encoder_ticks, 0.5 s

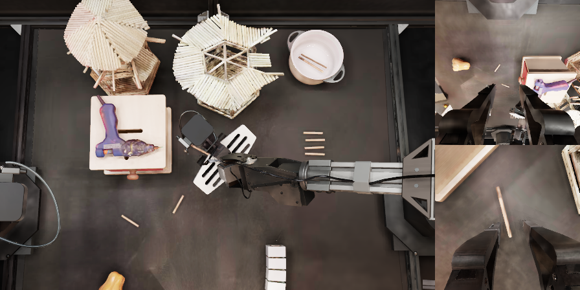R joints -7 23 16 -33 32 58, 122 7 25, 32 34 -88, 75 -66 2, 25. L joints 0 -48 36 4 89 0, 12 316 246, 1 -26 -97, 100 2 1, 32. Camera -2 -3 871, 16 -1 -99, -1 -100 1
1967,2309,2224,1676,2410,2710,25,2043,1501,2455,2089,3062,2044,32

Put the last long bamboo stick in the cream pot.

1970,2307,2217,1671,2407,2716,26,2043,1501,2455,2089,3062,2044,32
